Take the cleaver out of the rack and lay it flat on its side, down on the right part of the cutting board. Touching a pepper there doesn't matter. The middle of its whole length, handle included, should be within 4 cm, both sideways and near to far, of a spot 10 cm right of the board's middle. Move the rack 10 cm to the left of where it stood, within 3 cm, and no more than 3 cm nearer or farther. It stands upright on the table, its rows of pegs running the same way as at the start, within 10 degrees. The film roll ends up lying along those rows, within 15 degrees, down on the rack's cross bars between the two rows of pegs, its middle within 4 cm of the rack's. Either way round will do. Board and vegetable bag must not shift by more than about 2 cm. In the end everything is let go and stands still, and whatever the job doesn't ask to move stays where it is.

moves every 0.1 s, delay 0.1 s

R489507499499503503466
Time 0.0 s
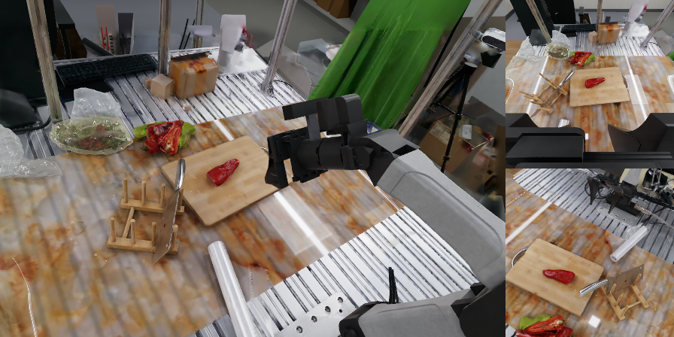C544 R544625372460569560583500556074

R477514498498507505466
R468521496496510507479
R465529496494512508500
R467534498493514508506
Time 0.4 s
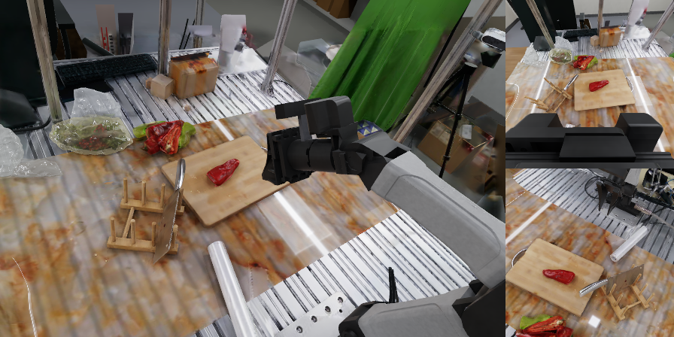C544 R537626371458567561584504554038

R467533499493515508500
R466531499494516508500
R466529499495516509500
R467530499495516509500
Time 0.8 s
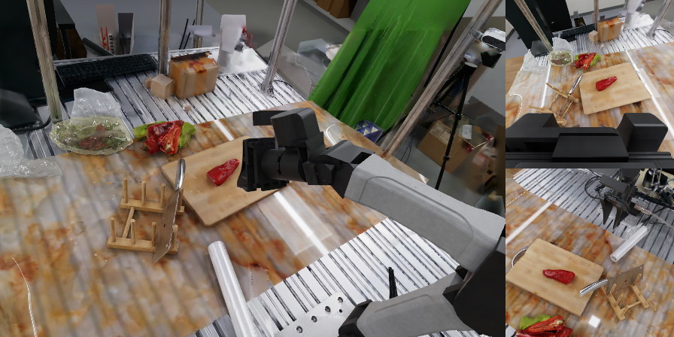C544 R526633370459567562589513544039

R468531499495516509500
R467531499494516509500
R467532498494516509500
R467531498494516509500
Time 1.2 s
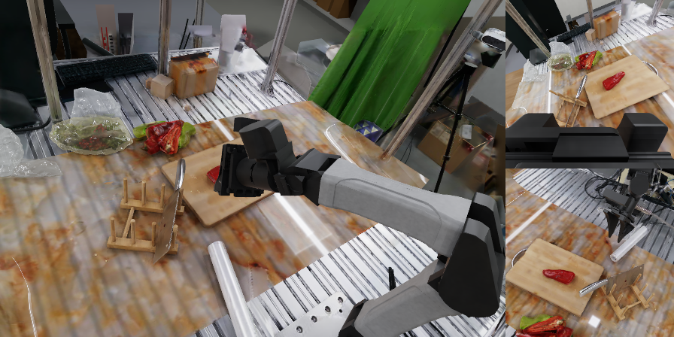C544 R515640369461566564592523532039

R467530498495516509500
R469527499496515509500
R472521500497513509500
R475515501498512508500
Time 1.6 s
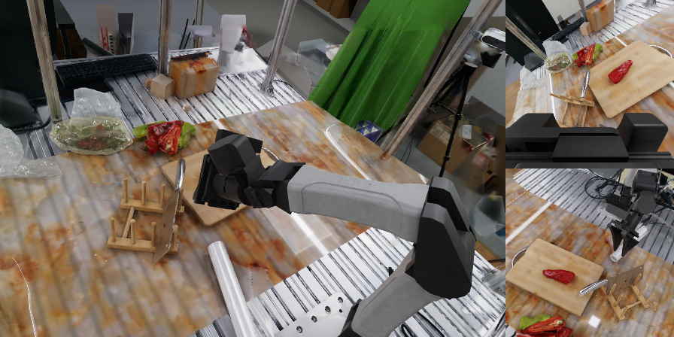C544 R505650368465567566593530519039

R482508502499509506500
R484506502499507505500
R486507501499506504500
R487510500499506504500
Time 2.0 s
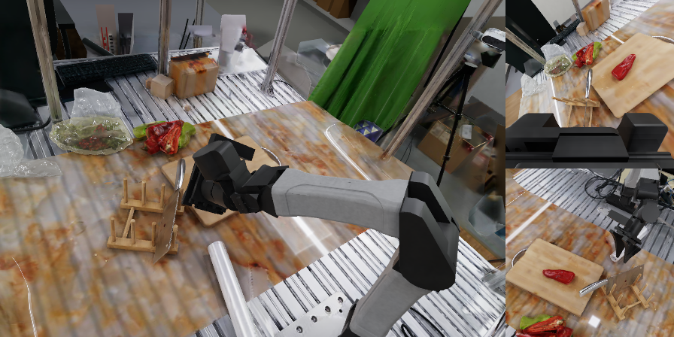C544 R500652368466566568593536512039

R488512499498505503500
R489512498498504502500
R490511499498504502500
R489510499499504502500
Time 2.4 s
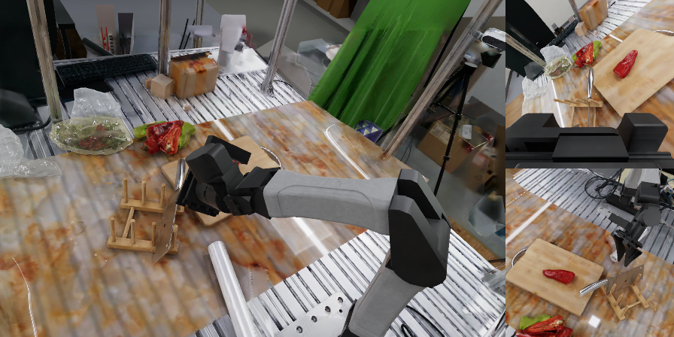C544 R497653368467565568592539508039

R490510499499504501500
R493509499499503501500
R495507499
R498507499
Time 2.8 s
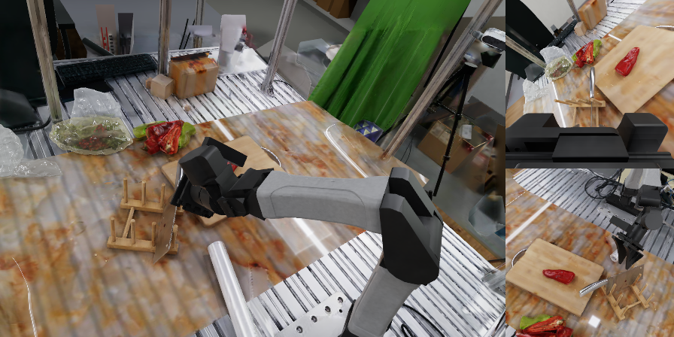C544 R495654368467565569591541505039

R498507499
R498507499
R498507499
R499507499
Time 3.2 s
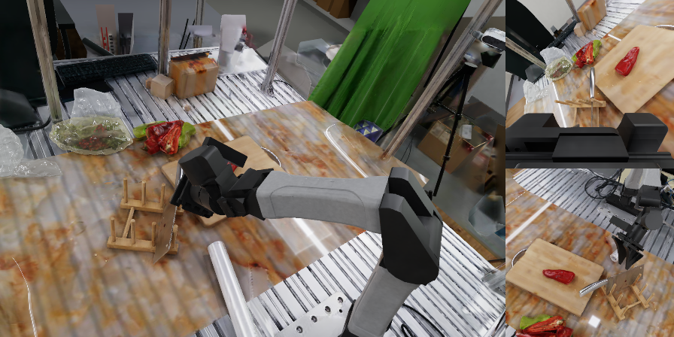C544 R495655368467565569591541505039

R499505499
R499502499
hold
hold
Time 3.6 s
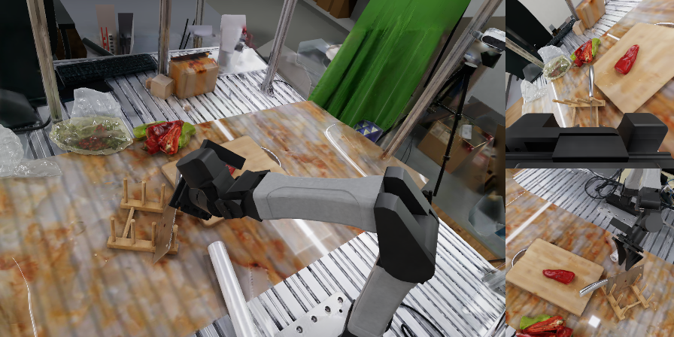C544 R494656368468565569591541504039

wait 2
R497507508500501500500
R494514515500502499500
R491520521
R492521523500502500500
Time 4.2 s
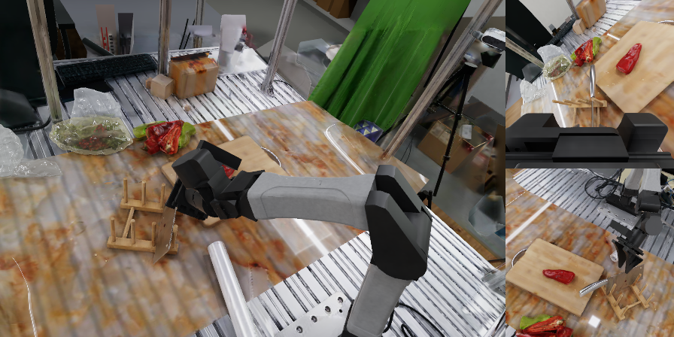C544 R492659369468566569591540504039

R494518526
R494515527
R494508519
R496502511
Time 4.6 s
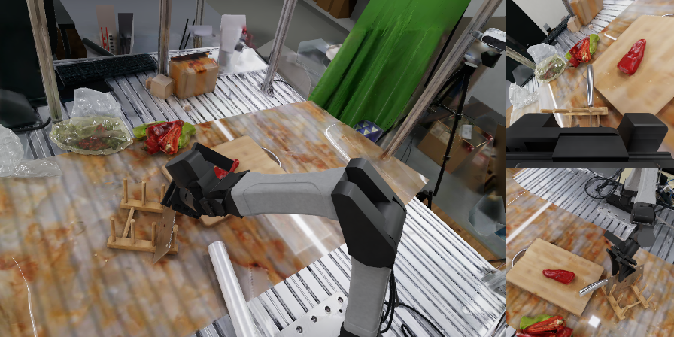C544 R490666376471566570592540500039

R498499504
R499498503
R500498502
R501499502
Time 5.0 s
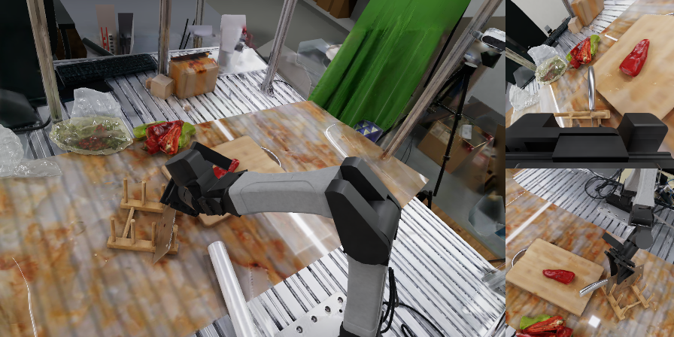C544 R489666377470565570591541501039

R501499502
R501499502
R501499501500500500461
R500499500500500500461
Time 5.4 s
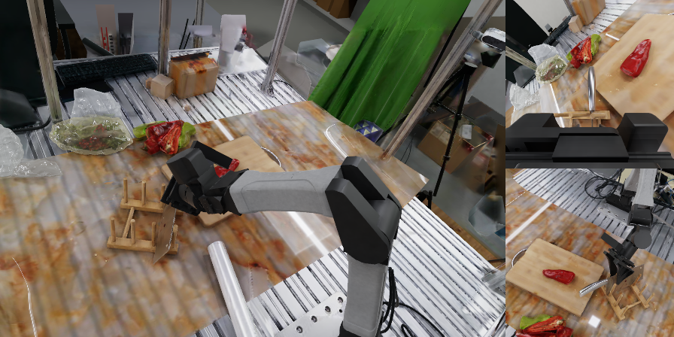C544 R489666377470565569591541502032

R500499500500500500475
hold
hold
hold
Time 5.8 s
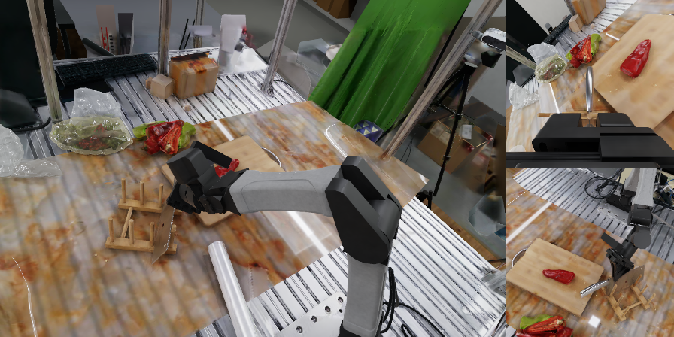C544 R489667377470566569592540502002

hold
R499485500500501495499
R499472500501501489499
R500460501501501487499
R503454501502501487499
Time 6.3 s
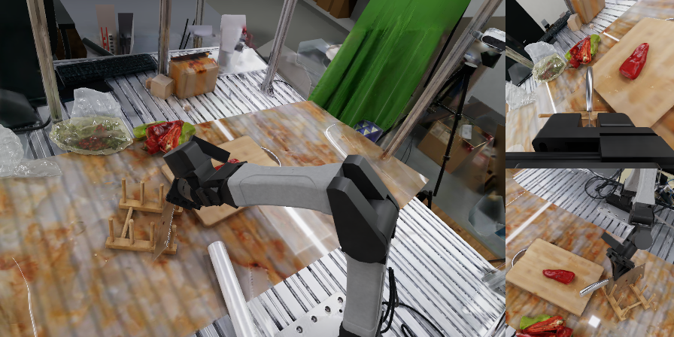C544 R489663378473568568594535501002

R507458497502500488499
R512463494501500489499
R514467493500500490499
R515464494500501492499
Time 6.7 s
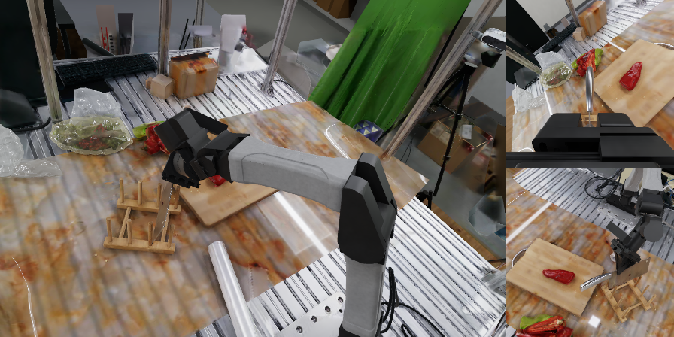C544 R488648379478569569596529502002

R512458496501501495499
R510455497502501497499
R509467497
R508481497
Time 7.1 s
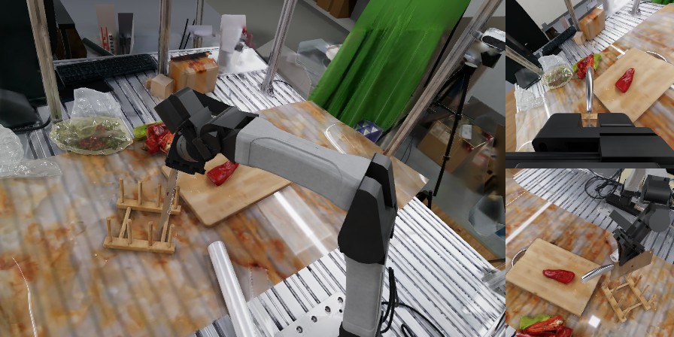C544 R489637379480570569597526502002

R508492497501500497499
R507494498
R504491500
R502490500
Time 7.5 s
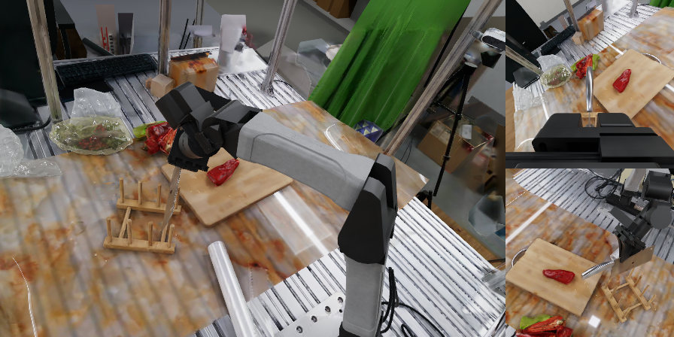C544 R491636378482571568597523502002

R501490501503501501499
R501490501503501501499
R500490501
R499491500
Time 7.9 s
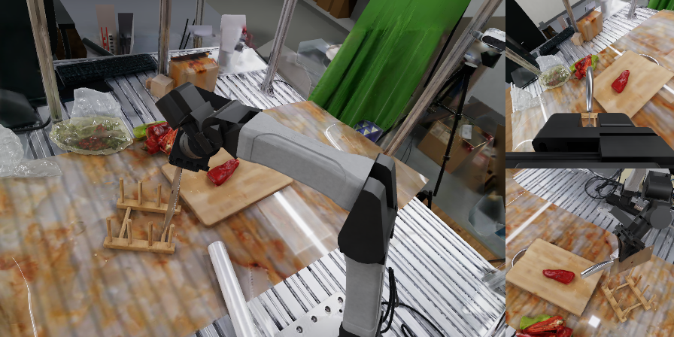C544 R492636378483571568598522501002

R499491499
R499493499
R499494499
R500495499
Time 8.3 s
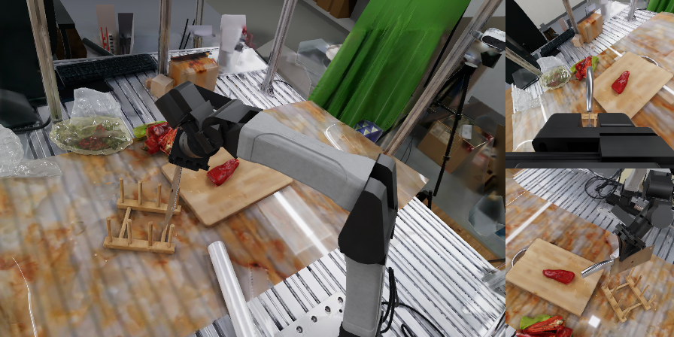C544 R492635378483570569598522501002

R500497500
hold
hold
hold
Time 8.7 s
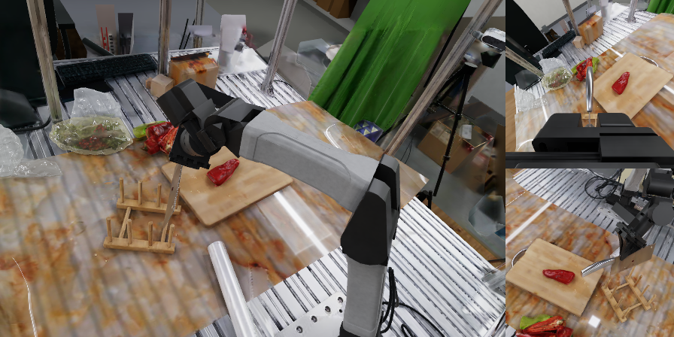C544 R492633378482570570597523502002

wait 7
R509500511499498504499
R519498521498495507499
R526499528497493510499
R531497537497493512499
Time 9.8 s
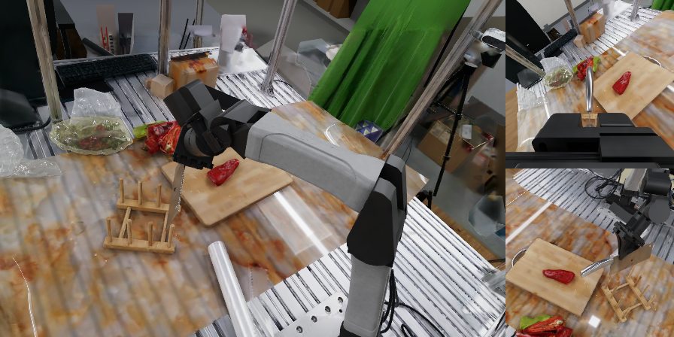C544 R494634380479570568597526504002

R526500537497491514499
R519505531497489514499
R514512526497487514499
R514515525497487514499
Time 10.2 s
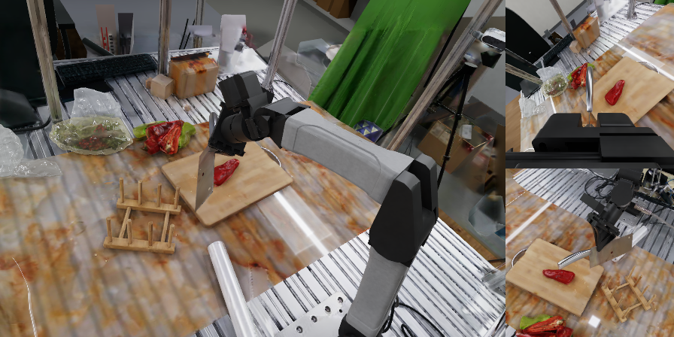C544 R508634393471569566593535504002

R514514525497486514499
R516512527498487514499
R516510528499487515499
R515514528498487515499
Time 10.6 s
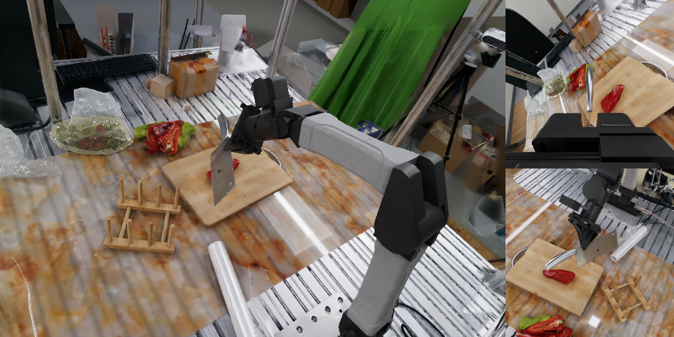C544 R516638402460568561589545509002

R515520526497487514499
R515527526495486513499
R516533525494486513499
R517533524493486513499
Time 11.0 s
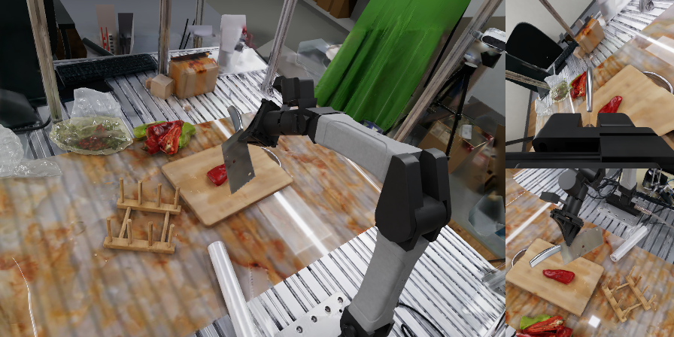C544 R525640413448562559582555514002

R517526525494486514499
R516518527496486515499
R516512529498486516499
R516512527498486516499
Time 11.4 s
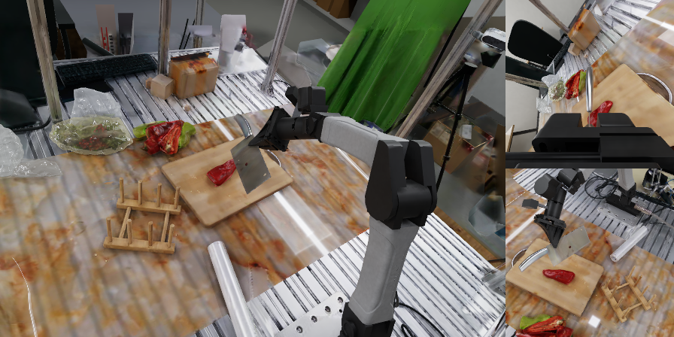C544 R534649422439560551576563515002

R518516525497486516499
R519520522495487515499
R520523519494487515499
R521526516492487515499
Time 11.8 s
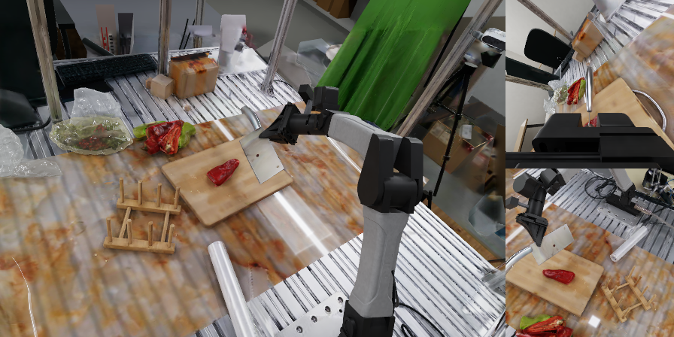C544 R542651435430552549567571522002

R519531510491487515499
R517535505490487515499
R512541496489487514499
R507544491489488514499
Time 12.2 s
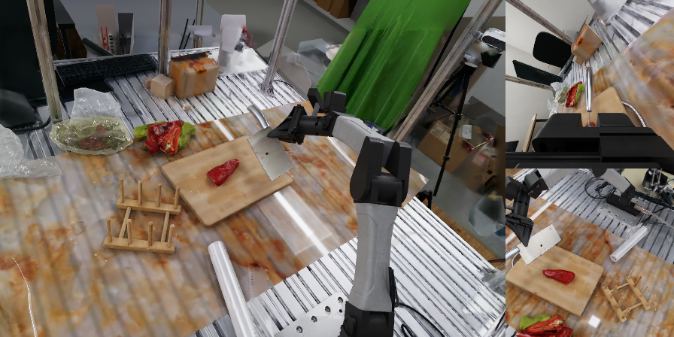C544 R550657444422545544559576527002

R502543487489490512499
R500540486490491511499
R499527487492493510499
R499515488494494509499
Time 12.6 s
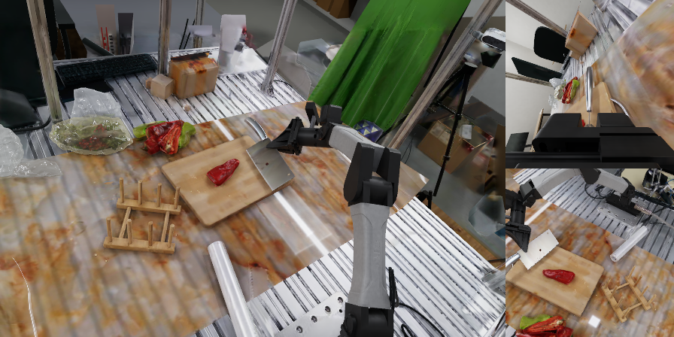C544 R552669444418543537554580526002

R499507489495495508499
R500505490495495508499
R500506490495496507529
R500506491495496507529
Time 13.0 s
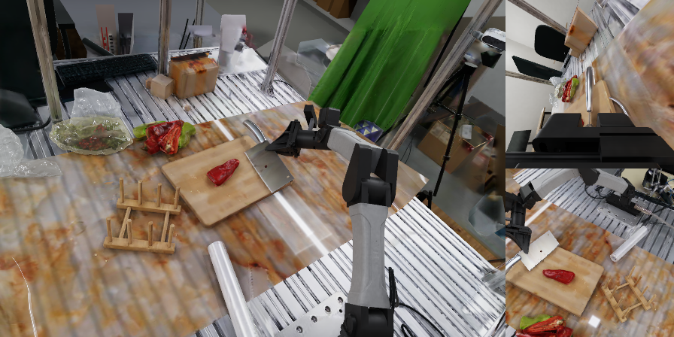C544 R551670444417542536552581526004

R501508491495497506524
R501510493495498504500
R500511494495499502500
R498509496496499501500
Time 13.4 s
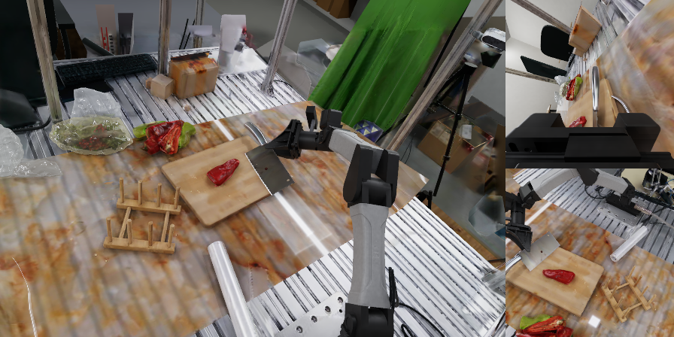C544 R552670443414538533547584526030

R498505497
R499501498
R500503499502500494500
R500507500506500489500
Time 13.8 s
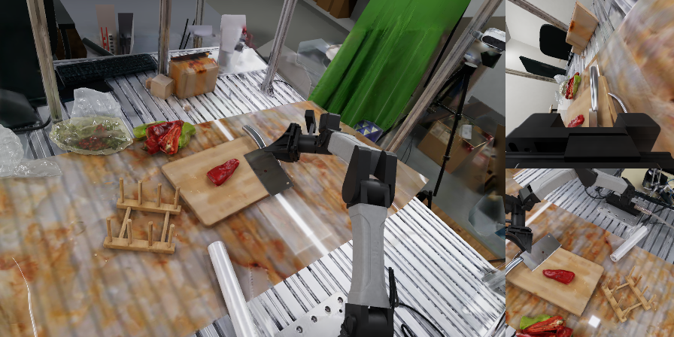C544 R552672442413538531546585524030

R505508503509501484500
R508507506511501481500
R509503507513501479500
R511496508514500478500
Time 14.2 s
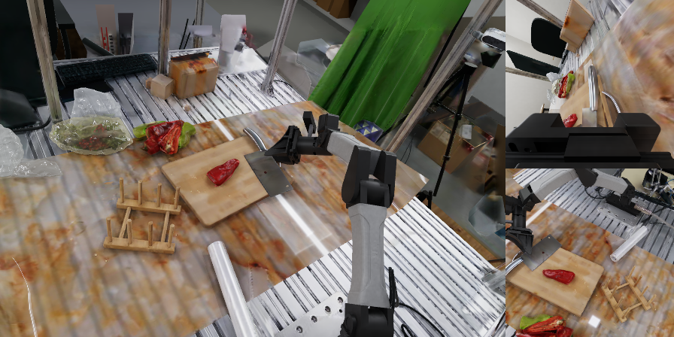C544 R553676442417545533554580527030

R513489510515501476500
R517485512516502474500
R520477514515503475500
R522470515515503477500
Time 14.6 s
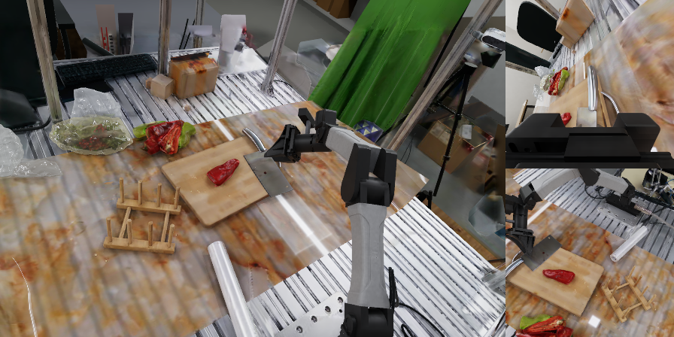C544 R554677442424555535565568535030

R517470512512502483500
R512474509510501488500
R509483505506501491500
R507491502504502492500
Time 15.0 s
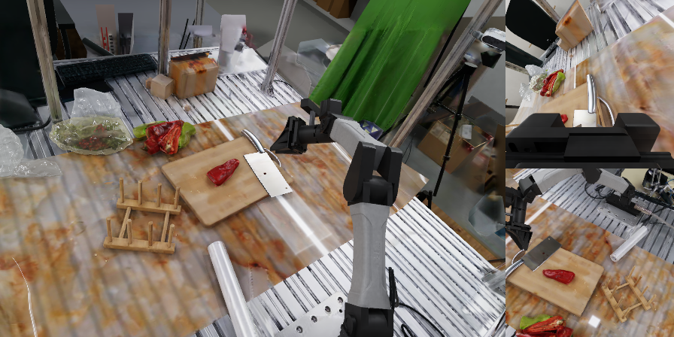C544 R558671445430559540572557540030

R506494501503502493500
R506494501503502493500
R504494500502501495500
R502495499502501496500
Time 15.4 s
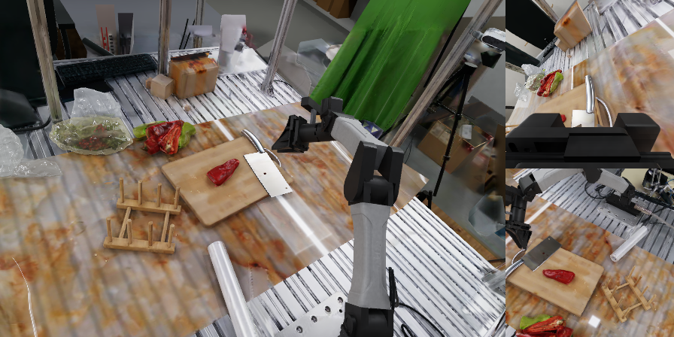C544 R559670446433561542574553541030

R500498499
R499502498
R499503500
R500503500
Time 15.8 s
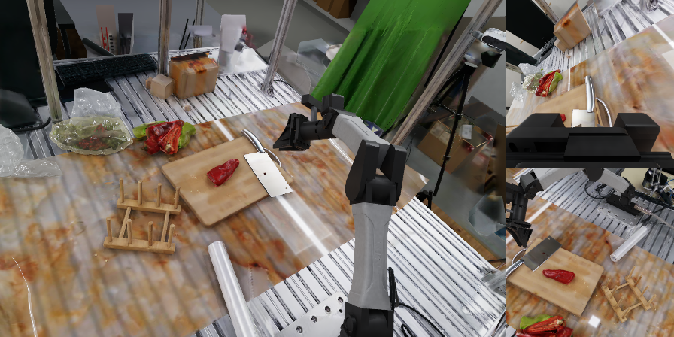C544 R559668446435563543576550541030

hold
hold
hold
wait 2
R499488499
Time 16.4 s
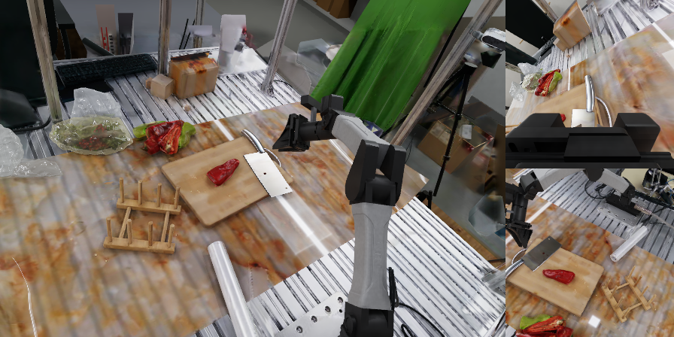C544 R559669445435563543576550541030

R498476497500499500500
R493471489501497499520
R488467482503495498520
R481470473504493497510
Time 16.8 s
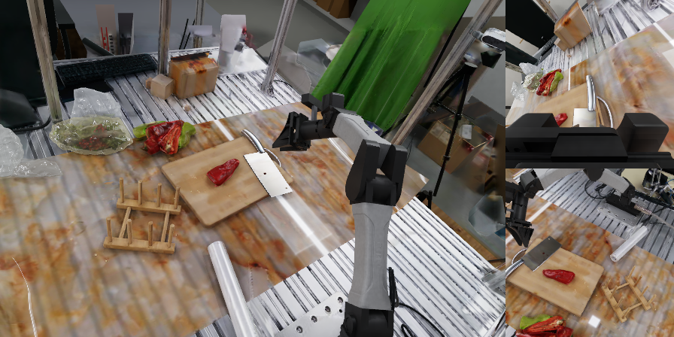C544 R559666444435563542576550541047

R477478466504492495500
R475488465505491494500
R476495466505491494500
R478497469506492494500
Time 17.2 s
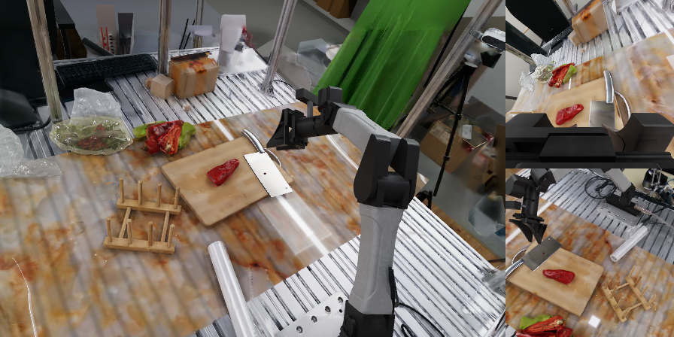C544 R552659432434565538574546549049

R480495471507492494500
R480493471508493494500
R479491472509493494500
R478492471509493494500
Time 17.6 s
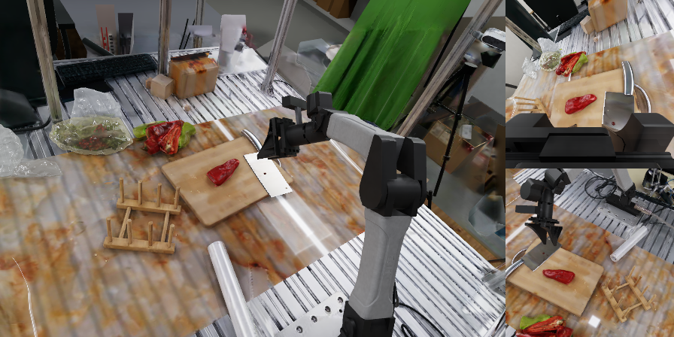C544 R544659420434567534571541557049

R478493472508493495500
R479495471507493495500
R480496471507493495500
R480496471506494494500
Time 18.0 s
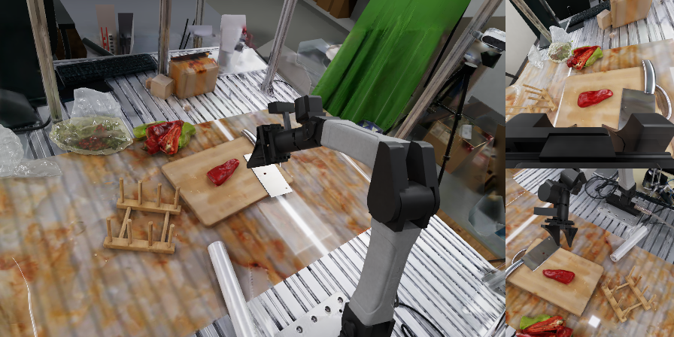C544 R537657408434568532567533566049

R479496470506494494500
R479495470506494494500
R480496469506494495500
R480497469506494495500
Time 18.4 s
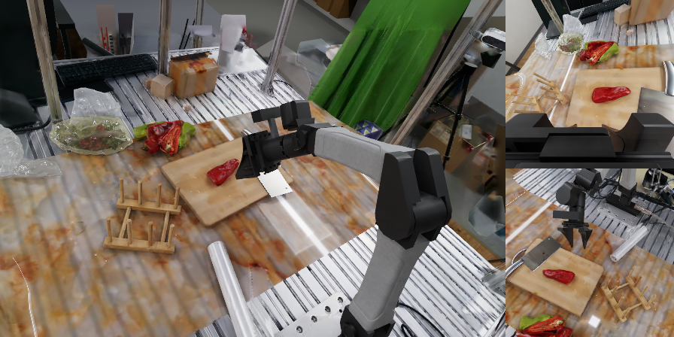C544 R529655396435570530563527573049

R480498470506494495500
R480498470505494494500
R480498470505495494500
R480498469505495494500
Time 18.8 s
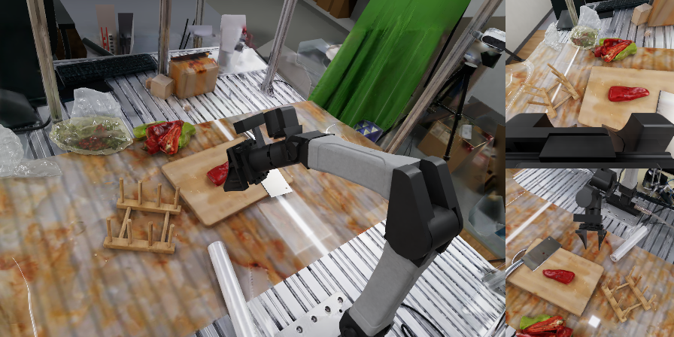C544 R521654385436572528557520580049

R481499468505495494500
R481499468505495494500
R482500468504496495500
R482500468504497495500
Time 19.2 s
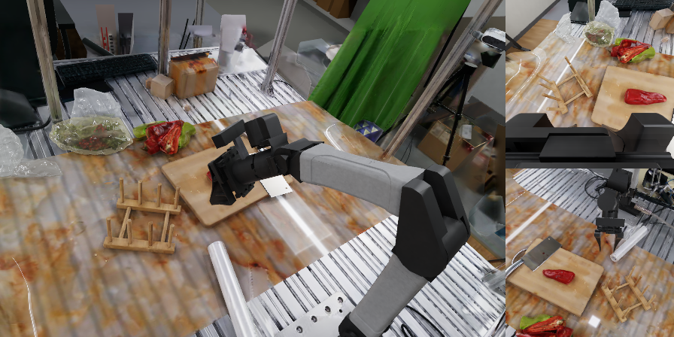C544 R514653373438574526550512586049

R481500468503497495500
R488500480502499496500
R490500482502500496500
R492500483501500496500
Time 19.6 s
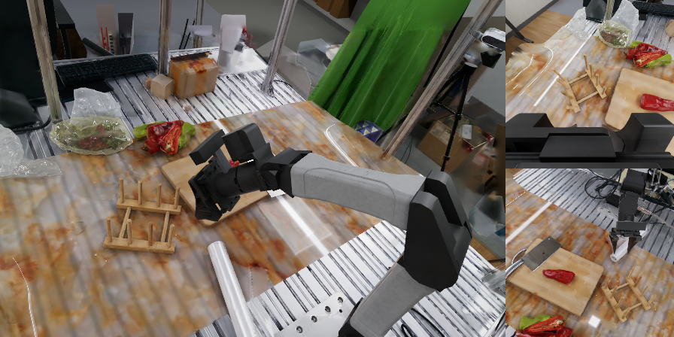C544 R507653362438575524543506590049

R492500482501500496500
R494500485500500496500
R496500487500500496500
R498499490500501497500
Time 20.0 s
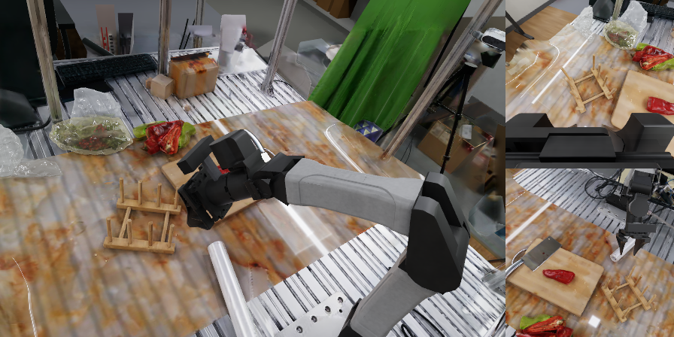C544 R503653357439576524541503591049

R496498490500500497500
R496498490
R496497491
R496497492500500498500
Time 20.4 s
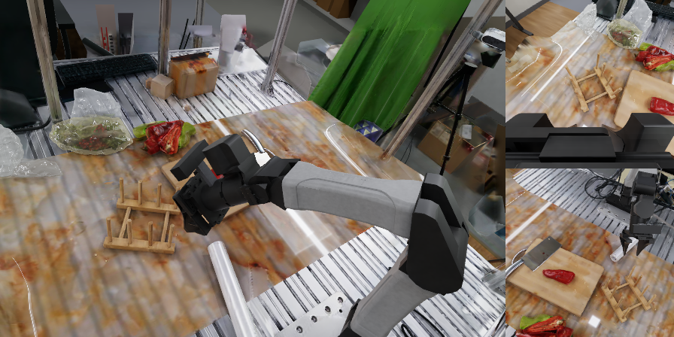C544 R502653354441577524539501592049

R496496492
R495496492
R496496495
R498496498
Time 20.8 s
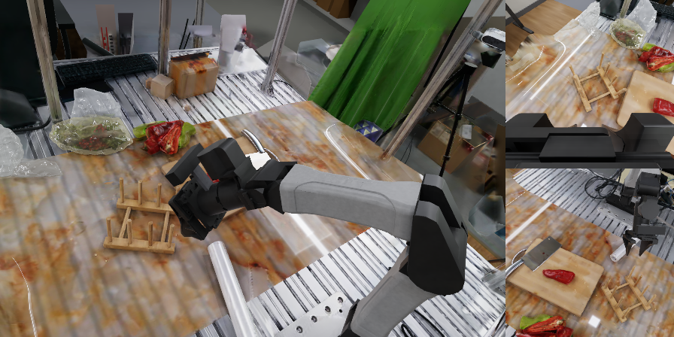C544 R501653352441577524538500593049

R499495500
R499495500
R499495500
R499495500
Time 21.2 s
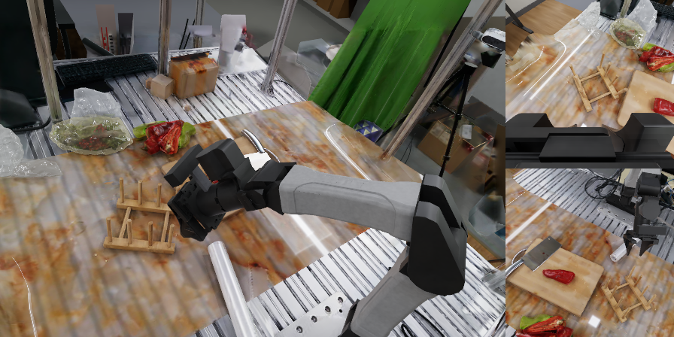C544 R501653352442577524538500592049

R498496500
R499498499
hold
R500502499
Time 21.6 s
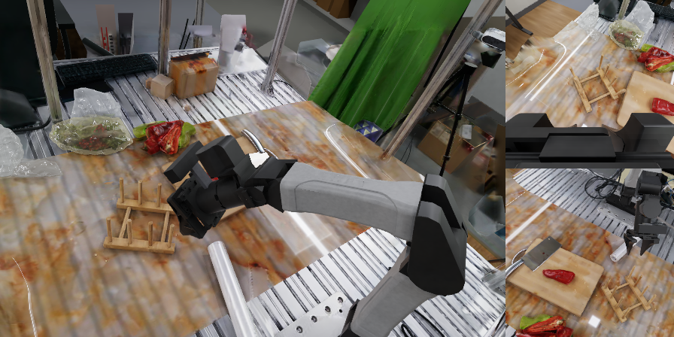C544 R501652352442577525539500592049

hold
hold
hold
R491511502500499499487
